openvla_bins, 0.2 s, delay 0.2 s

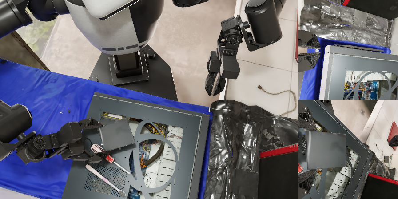R -144 132 886, 67 0 75, 33 89 -30, 84. L 227 -24 947, -7 71 70, -99 -12 3, 6. Camera 1202, 0 -31 -95

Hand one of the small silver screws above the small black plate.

128 128 128 128 128 128 120 102 152 111 124 134 151 0
